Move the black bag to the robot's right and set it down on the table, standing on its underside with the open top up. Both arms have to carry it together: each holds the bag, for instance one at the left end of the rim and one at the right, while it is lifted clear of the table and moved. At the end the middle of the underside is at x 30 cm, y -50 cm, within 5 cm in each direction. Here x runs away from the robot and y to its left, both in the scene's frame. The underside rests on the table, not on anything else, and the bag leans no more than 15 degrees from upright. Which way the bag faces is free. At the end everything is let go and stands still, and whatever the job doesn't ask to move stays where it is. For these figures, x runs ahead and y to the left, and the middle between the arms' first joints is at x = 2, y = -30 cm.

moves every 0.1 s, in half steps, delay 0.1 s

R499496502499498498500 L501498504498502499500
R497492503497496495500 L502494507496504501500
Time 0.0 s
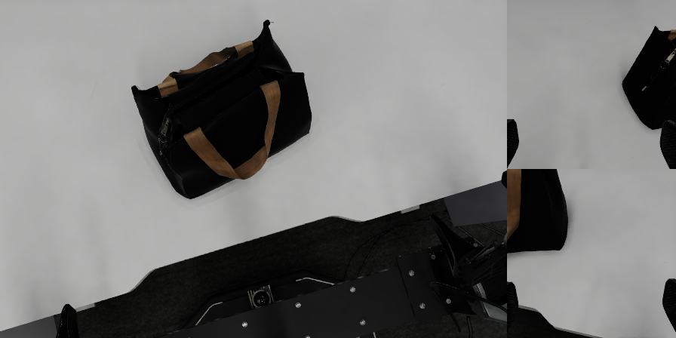C580 R567658267459555573588502548100 L434654233492549587598488515100

R492478512495490488500 L507488519492510500500
R488468520493484481500 L511478528489516501500
R478458533490478475500 L519472545485524500500
R472454542490474470500 L524466556485530502500
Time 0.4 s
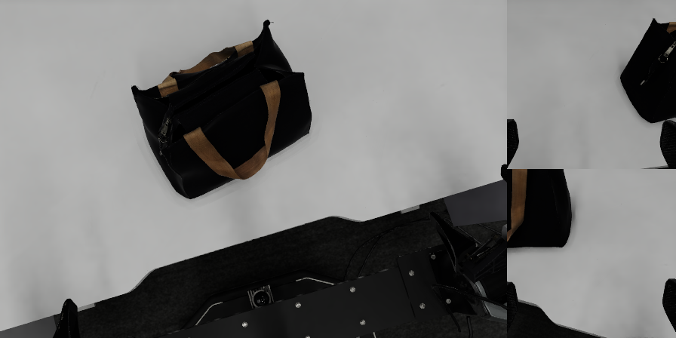C580 R564654269458561567584498555100 L435653237498556582599489510100

R464456554490470468491 L529468568483532502491
R456460561490468468491 L532470573483532502491
R451470565490468468489 L537478575483532502489
R448476569492468469493 L541484576485530502493
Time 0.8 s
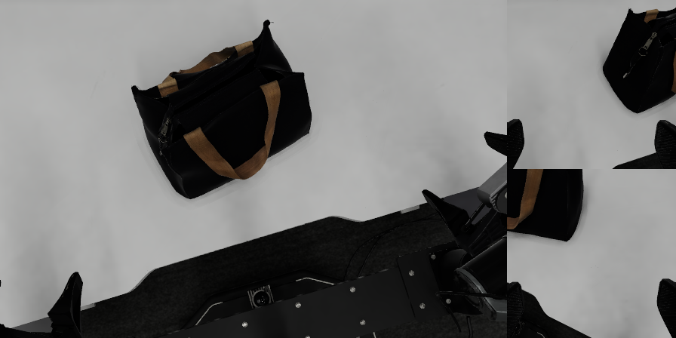C580 R558647278459573555572489568089 L439649247511567574599491494089

R461484551496476478500 L532488557491522502500
R454492547493476481493 L530494556491518502493
R444498551493474481493 L531498560489518501493
R449500548493476481500 L534498557491520502500
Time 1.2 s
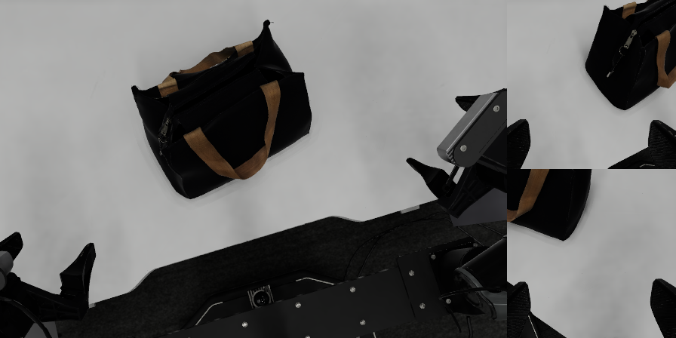C580 R551645287462580546560484578079 L444649256518573566598491483080

R447508550493476481494 L540502557492522500493
R442512550493474481494 L546508558491522502494
R443516549495474482500 L547510557491522502500
R441524548495474480493 L549514557491520502494
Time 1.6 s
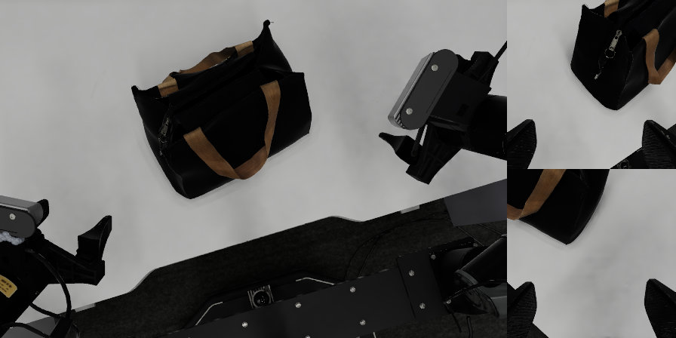C580 R541647294465586536547483587074 L450652264525578557596491472074

R437532549495474480493 L550518558491520502494
R435530548495474480500 L553522556491522502500
R435536546497474482495 L554524552492520500494
R441536540496476484495 L554526546492520500494
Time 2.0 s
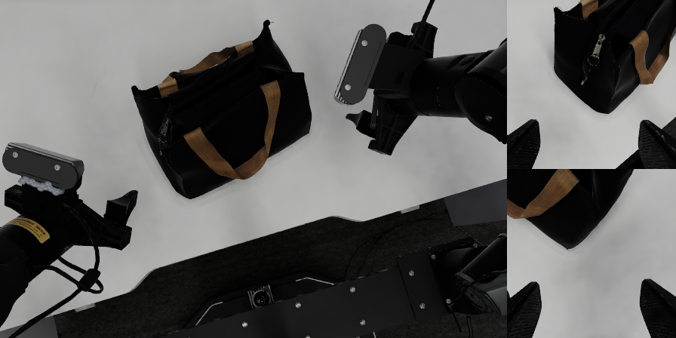C580 R531653301470592527532483593065 L457657273528583548592490462066

R451534534497480487500 L548520538494516500500
R461524527499486489500 L538512529496512499500
R469520522500488492500 L532510526498510499500
R474518518500488494500 L529510523498508499500
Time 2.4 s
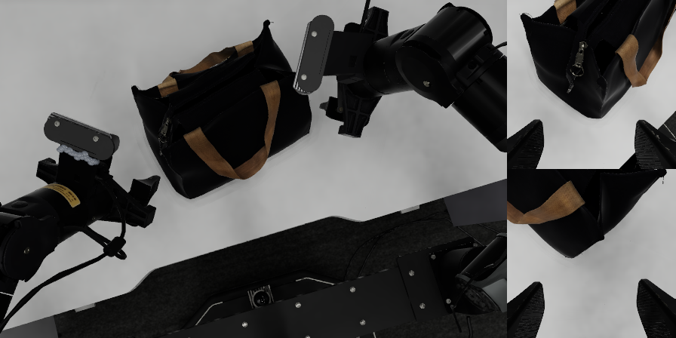C580 R524658305474594522523484596063 L463661277531586541589489456063

R477518516500490494500 L528508520500508500500
R480516513502490494500 L524506517501506498500
R480512511501492496500 L520504516501506498500
R485510510501494496500 L517502513
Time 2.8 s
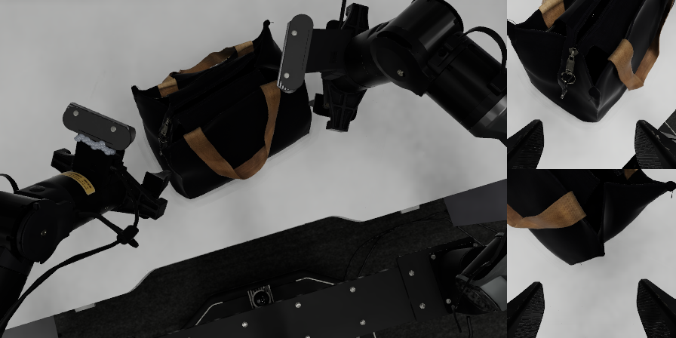C580 R521661307476595520517484597063 L465664279531587539588489454063

R484508512501494498500 L519502514501504498500
R486510513501494496500 L519502514501506498500
R487510511501494496500 L519502514
R490508507 L516500511
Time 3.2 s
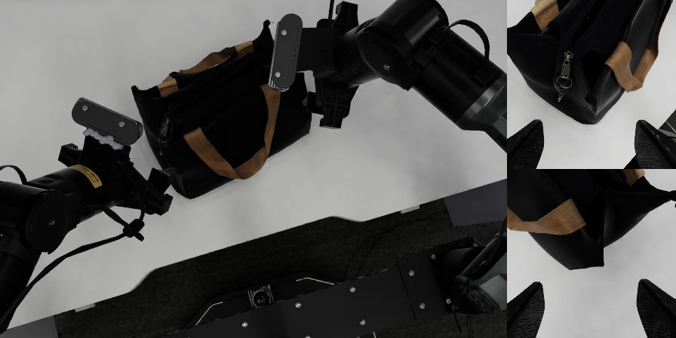C580 R519663308477596518515485598063 L467665280532587537587489452063

R494504507 L512496508
R496502505 L510494507
R496500505 L510494507
R496500505 L510494507
R496500505 L510494507
R496500505 L510494507
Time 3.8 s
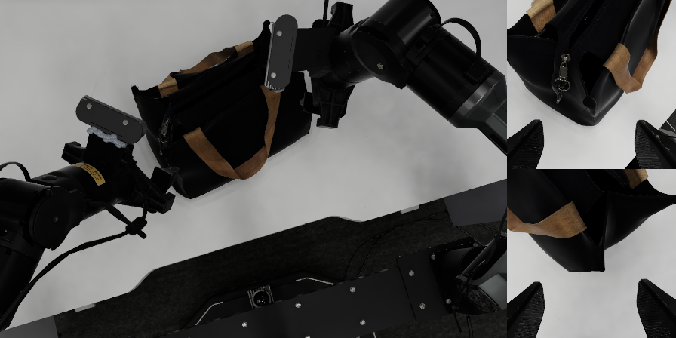C580 R519663308477596518514485598063 L467665281532587537587489451063

R496500505 L507496504
R497500503 L503498503
hold
hold
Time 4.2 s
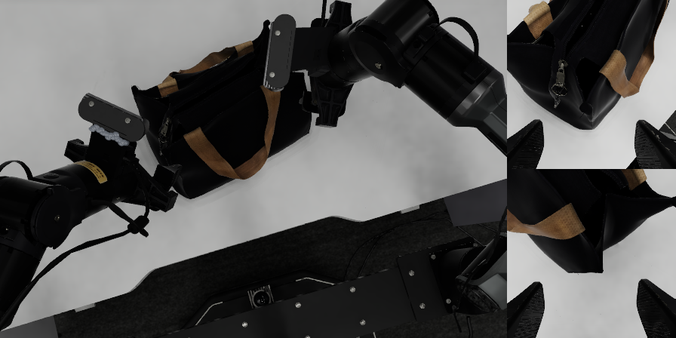C580 R519663308478596518514484598063 L468665281533587538586488451063

hold
R496514505500502500500 L509510507
R495528509499504502500 L515522513
R490548514 L521538520
R487562515 L521552522
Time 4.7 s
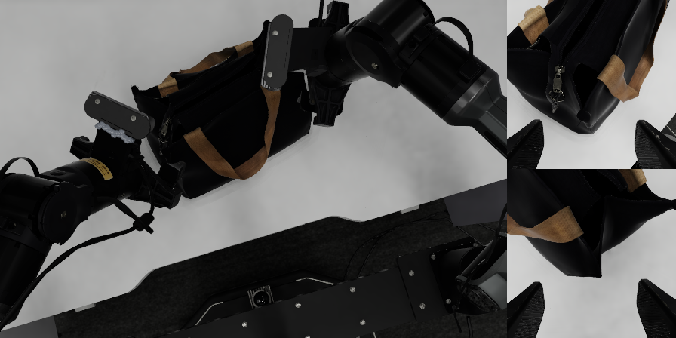C580 R518666309477596519514484598063 L470667283534586538586489450063

R486562513 L517554519
R489554511 L515550514
R492538508 L510536509
R495528505 L507526504
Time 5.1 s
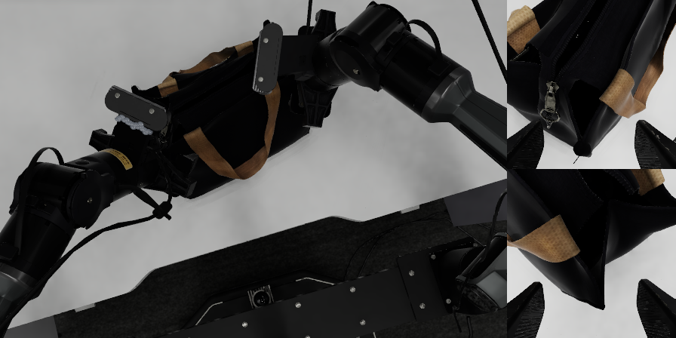C580 R515675311477596519514484598063 L473674287533586538586488451063

R499516502500504500460 L504516499498502501460
R502510501500504500460 L502512494498502501460
R502506499500504500460 L500508494498502501460
R502506499500502500471 L500506494498500499470
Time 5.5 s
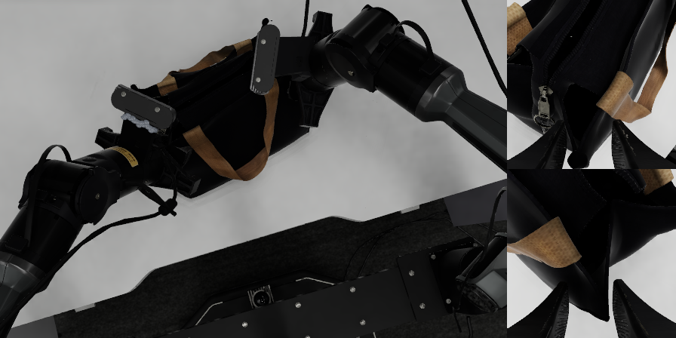C580 R515676312477595520515483598021 L474675287533586538586489450023

R502506499498502501481 L500506494498500499478
R502506499498502499481 L498506493498500499479
R502506499500502500481 L498506493498500499479
R502492499 L500494494
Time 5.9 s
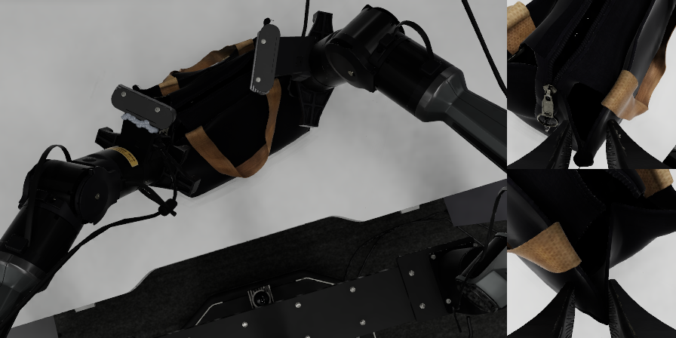C580 R515676312477595520515483598021 L474675288533586538586489450023

R502478499 L500480494
R502454499 L500454494
R501432498 L498432493
R501428498 L498426493
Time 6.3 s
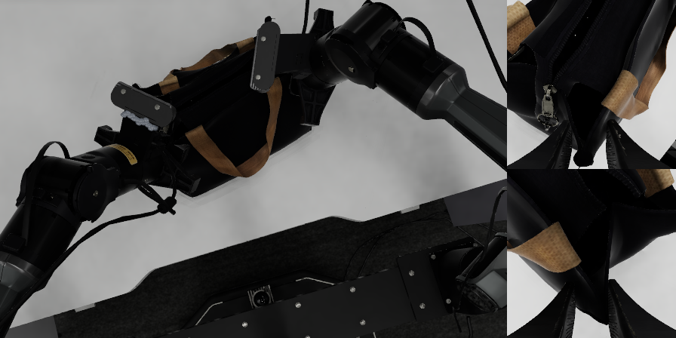C580 R515672312479596519514484598020 L474671288534587537586488450023

R501434498 L498432493
R499456498 L498454491
R499474496 L498472491
R499484496 L498484491
